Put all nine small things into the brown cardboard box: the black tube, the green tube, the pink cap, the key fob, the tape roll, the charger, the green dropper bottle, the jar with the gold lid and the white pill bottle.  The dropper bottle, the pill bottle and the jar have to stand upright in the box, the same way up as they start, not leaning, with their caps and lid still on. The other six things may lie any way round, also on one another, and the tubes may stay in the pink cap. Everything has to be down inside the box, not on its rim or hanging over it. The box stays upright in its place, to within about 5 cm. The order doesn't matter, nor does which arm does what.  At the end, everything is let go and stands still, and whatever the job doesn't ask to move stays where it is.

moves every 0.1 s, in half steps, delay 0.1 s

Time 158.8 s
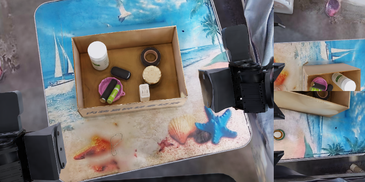C574 R554721322492590542598499521057e625644255 L443705280495591542599500514064e398641192

R497596496
R497584492
R497558492
R496532499
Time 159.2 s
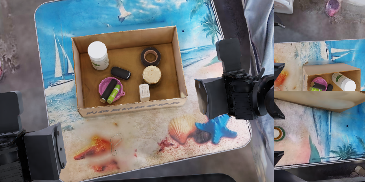C574 R554736321492590542598499521057e621649254 L443705280495591542599500514064e398641192

R496518499
R496508499500500502460
R494502499500500502460
R496500501500500500460
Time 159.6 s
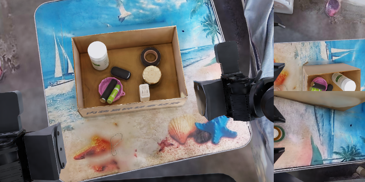C574 R554740321492591542598499521030e619650254 L443705280495591542599500514064e398641192

R496500501500500500472
R498502500500500500472
R498502500500500500472
hold
R498486500
R498472500
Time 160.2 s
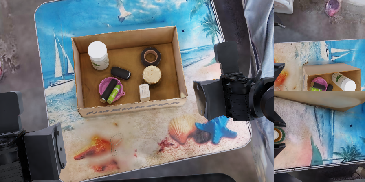C574 R553739321492591541598500521030e620650254 L443705280495591542599500514064e398641192

R493428505
R493394511
R462372527506496503490
R439372534506494503490
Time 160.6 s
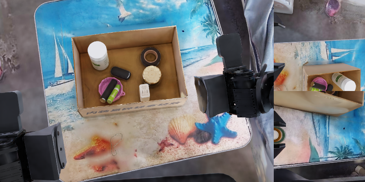C574 R552725320492591540598499521030e621647256 L443705280495591542599500514064e398641192

R403394546504490502490
R380416555504488502490e409528565
R365456559504488502490e385532566
R361488559503490504490
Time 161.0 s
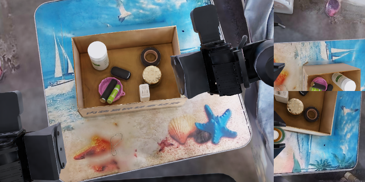C574 R533708328489591540596499528030e610648266 L443705280495591542599500514064e398641192

R370524554502490500490
R371544548500488502490
R388572542498488500490
R402592538500490500490
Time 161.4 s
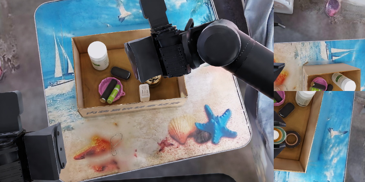C574 R507714338485590540594500535030e586651276 L443705280495591542599500514064e398641192

R436598524
R462594513
R483572508
R494548503
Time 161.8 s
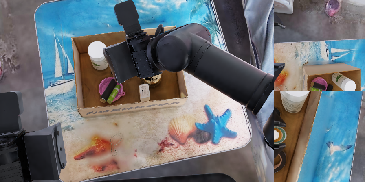C574 R495733343484590540592500538030e568650278 L443705280495591542599500514064e398641192

R496522503
R498512502
R494502501
R496500499
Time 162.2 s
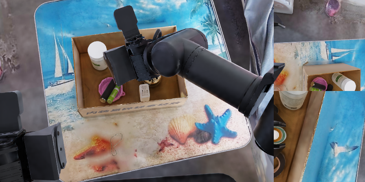C574 R495738343484590540593500538030e564651277 L443705280495591542599500514064e398641192

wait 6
R498500500500498500517
R498500500500498500517
R498498500500500500514
R500494502
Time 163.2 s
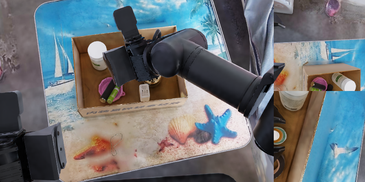C574 R494739343484590540592500539043e564651277 L443705280495591542599500514064e398641192

R500480502
R502466502
R505430505
R507402507e542480521
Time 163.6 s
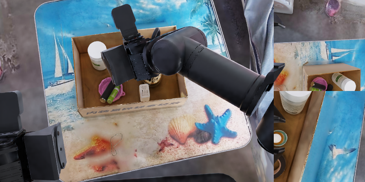C574 R494734342484591539592500539045e567650278 L443705280495591542599500514064e398641192

R522384501e562482518
R543382491
R574404473502498500528
R594426462502500500528
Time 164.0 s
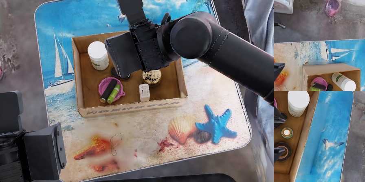C574 R499712340483591539592500539049e580648280 L443705280495591542599500514064e398641192

R613462452502500498540
R618486445500500500535
R616502444500500498526
R609504452500502498512e595494440
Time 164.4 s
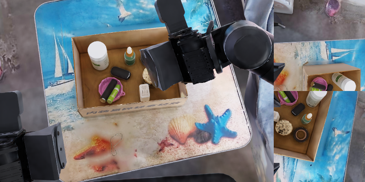C574 R524705329483590540592500539102e604648272 L443705280495591542599500514064e398641192

R573504465e562496454
R549506478
R522502489
R510500497
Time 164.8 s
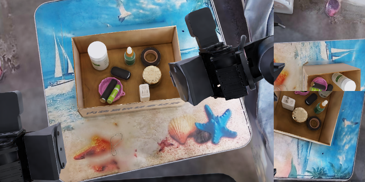C574 R534706323483591539592500539105e614647265 L443705280495591542599500514064e398641192

R504498502
R503498504
R503498504
R504498502
R504498502
R503498504
R503498504
R503496504
R503498504
R504498502
R504498502
R503498504
R503498504
R503496504
R503498504
R504498502
R504498502
R503498504
R503498504
R503496504
R503498504
R504498502
R504498502
R503498504
R503498504
R503498504
R503498504
R504498502
R504498502
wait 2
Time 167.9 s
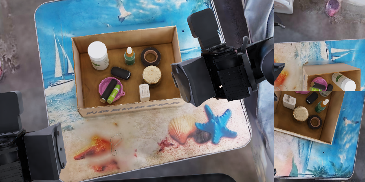C574 R534706323484591539592500539105e615646264 L443705280495591542599500514064e398641192

hold
hold
hold
hold
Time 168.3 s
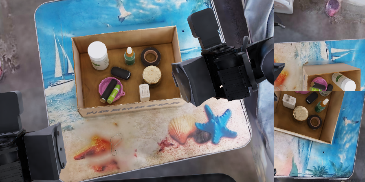C574 R535706323484591539592500538105e615646264 L443705280495591542599500514064e398641192

done
